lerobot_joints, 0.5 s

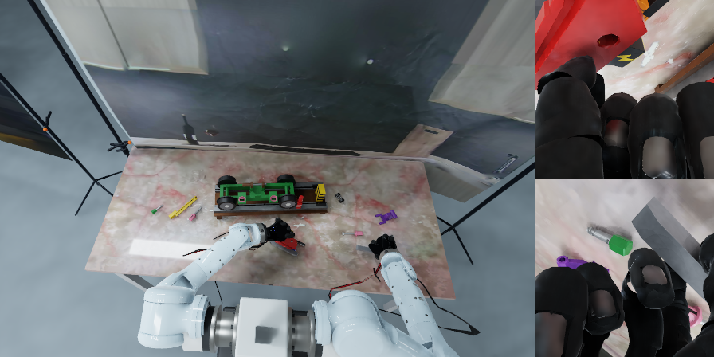R joints -124 -35 98 -98 -71 -3 7, 348 -469 46, 0 0 -100, -98 18 0, 15, tips -24 -129 201, -2 -153 185, -7 -127 125, 12 -123 117, 18 -112 91. L joints 71 -71 -43 -80 84 -28 3, 382 -90 52, -21 -49 -84, 68 -69 23, 0, tips 8 140 202, 14 135 183, 4 121 123, 13 120 110, 29 119 94. Camera -91 -23 1274, 54 3 -84, 5 -100 0
{"right_j1.pos": -123.8, "right_j2.pos": -34.6, "right_j3.pos": 98.3, "right_j4.pos": -97.9, "right_j5.pos": -71.4, "right_j6.pos": -2.6, "right_j7.pos": 7.2, "right_grip.pos": 15, "right_thumb_x.pos": -24.5, "right_thumb_y.pos": -128.8, "right_thumb_z.pos": 200.9, "right_index_x.pos": -2.0, "right_index_y.pos": -152.9, "right_index_z.pos": 185.0, "right_middle_x.pos": -6.5, "right_middle_y.pos": -127.1, "right_middle_z.pos": 124.6, "right_ring_x.pos": 12.3, "right_ring_y.pos": -123.0, "right_ring_z.pos": 116.7, "right_little_x.pos": 18.3, "right_little_y.pos": -112.1, "right_little_z.pos": 91.2, "left_j1.pos": 71.3, "left_j2.pos": -71.3, "left_j3.pos": -43.0, "left_j4.pos": -80.5, "left_j5.pos": 84.0, "left_j6.pos": -28.1, "left_j7.pos": 2.6, "left_grip.pos": 0, "left_thumb_x.pos": 8.4, "left_thumb_y.pos": 140.0, "left_thumb_z.pos": 201.5, "left_index_x.pos": 13.7, "left_index_y.pos": 135.0, "left_index_z.pos": 182.9, "left_middle_x.pos": 4.2, "left_middle_y.pos": 120.8, "left_middle_z.pos": 123.3, "left_ring_x.pos": 12.6, "left_ring_y.pos": 119.8, "left_ring_z.pos": 109.9, "left_little_x.pos": 28.6, "left_little_y.pos": 118.7, "left_little_z.pos": 94.3}

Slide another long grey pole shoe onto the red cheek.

{"right_j1.pos": -128.5, "right_j2.pos": -36.5, "right_j3.pos": 95.6, "right_j4.pos": -111.3, "right_j5.pos": -83.4, "right_j6.pos": 7.2, "right_j7.pos": 6.8, "right_grip.pos": 0, "right_thumb_x.pos": -24.5, "right_thumb_y.pos": -128.8, "right_thumb_z.pos": 200.9, "right_index_x.pos": -2.0, "right_index_y.pos": -153.0, "right_index_z.pos": 185.0, "right_middle_x.pos": -6.6, "right_middle_y.pos": -127.1, "right_middle_z.pos": 124.5, "right_ring_x.pos": 12.3, "right_ring_y.pos": -123.0, "right_ring_z.pos": 116.7, "right_little_x.pos": 18.3, "right_little_y.pos": -112.1, "right_little_z.pos": 91.2, "left_j1.pos": 74.8, "left_j2.pos": -67.4, "left_j3.pos": -50.8, "left_j4.pos": -92.8, "left_j5.pos": 67.0, "left_j6.pos": -28.8, "left_j7.pos": -14.6, "left_grip.pos": 34, "left_thumb_x.pos": -9.9, "left_thumb_y.pos": 128.1, "left_thumb_z.pos": 210.2, "left_index_x.pos": 7.3, "left_index_y.pos": 154.0, "left_index_z.pos": 199.3, "left_middle_x.pos": 4.2, "left_middle_y.pos": 120.8, "left_middle_z.pos": 123.3, "left_ring_x.pos": 12.6, "left_ring_y.pos": 119.8, "left_ring_z.pos": 109.9, "left_little_x.pos": 28.4, "left_little_y.pos": 118.7, "left_little_z.pos": 94.2}
